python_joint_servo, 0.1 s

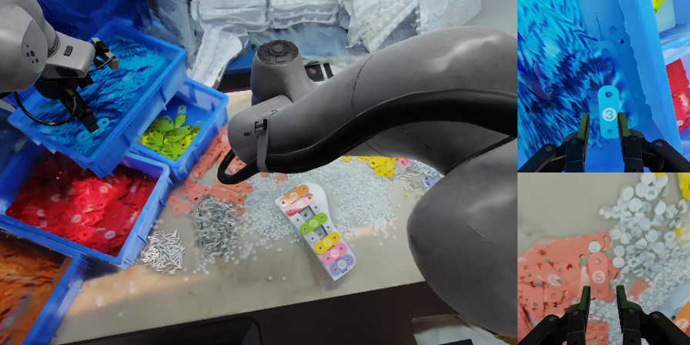R joints 23 28 -3 -116 3 145 61, 562 -95 49, 0 1 -100, -66 -75 -1, 35. L joints 0 19 -1 -106 1 125 56, 629 302 190, -1 2 -100, -83 -56 0, 36. Camera 154 -2 790, 44 -7 -90, -16 -99 0
right.servo_j([0.403, 0.493, -0.051, -2.033, 0.056, 2.528, 1.071])
right.gripper.move(0.035)
left.servo_j([-0.003, 0.339, -0.010, -1.845, 0.024, 2.174, 0.981])
left.gripper.move(0.036)

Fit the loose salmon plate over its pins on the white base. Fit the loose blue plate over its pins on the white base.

right.servo_j([0.413, 0.539, -0.058, -1.992, 0.043, 2.527, 1.085])
left.servo_j([0.004, 0.309, -0.014, -1.892, 0.003, 2.201, 0.988])
